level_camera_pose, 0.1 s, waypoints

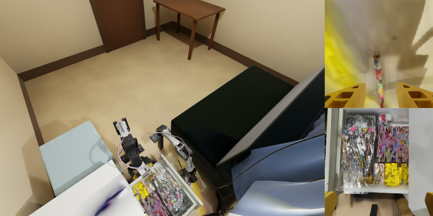R -124 1008 292, 31 88 -37, -77 0 -64, 94. L 220 1606 456, -10 97 23, -95 -3 -30, 32. Camera 1636, 0 78 63, 100 0 0
R469752323531588463423500436094 L555901364490597523405497470032

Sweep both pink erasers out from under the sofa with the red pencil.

L556904363491597524405499468032
